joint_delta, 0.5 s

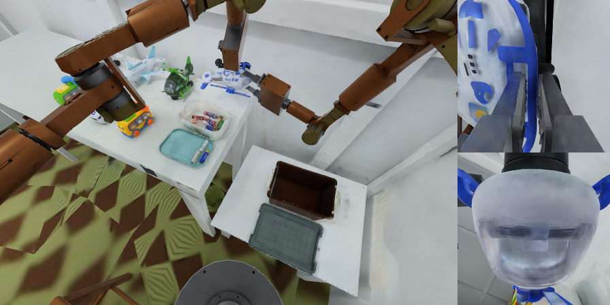R joints -141 -88 112 -99 -32 80 -120, 789 -64 132, 60 79 11, 39 -17 -91, 84. L joints -22 98 -26 -42 -56 89 -142, 814 -21 194, 41 -5 -91, 89 -19 42, 5. Base. Head 0 57. Camera 216 0 552, 54 1 -84, 1 -100 0

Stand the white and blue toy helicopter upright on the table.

R497464500540528481513494 L500498501501502500498495 B500500500
